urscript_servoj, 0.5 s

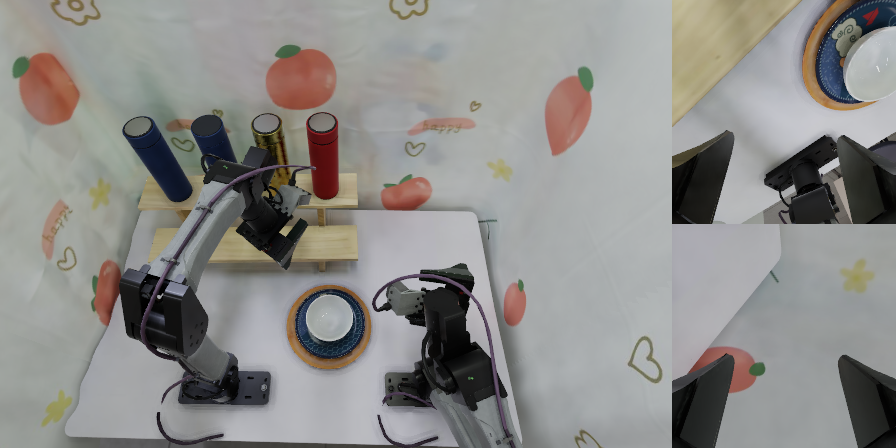R joints 21 11 24 -44 27 -75, 188 -273 173, 88 -16 -46, 45 -7 89, 86. L joints -16 93 87 -78 16 22, 256 122 179, 3 -29 -96, -63 -75 21, 86. Camera -126 -29 927, 52 1 -85, 1 -100 -1
servoj([0.3639, 0.1852, 0.4179, -0.7714, 0.4734, -1.3100]) # right
rq_move(2) # right
servoj([-0.2738, 1.6147, 1.5103, -1.3547, 0.2805, 0.3899]) # left
rq_move(3) # left

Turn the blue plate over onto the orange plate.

halt
